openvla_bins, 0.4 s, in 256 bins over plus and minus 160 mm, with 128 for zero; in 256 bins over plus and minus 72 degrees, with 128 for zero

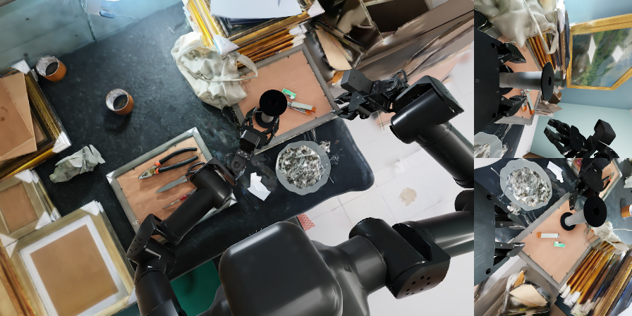R 323 -164 865, -41 -2 91, 34 -93 13, 31. L 98 -144 889, 48 -83 28, 87 48 -7, 74. Camera 967, 0 -14 -99

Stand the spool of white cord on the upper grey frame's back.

128 128 128 128 128 128 77 105 164 102 128 128 128 178
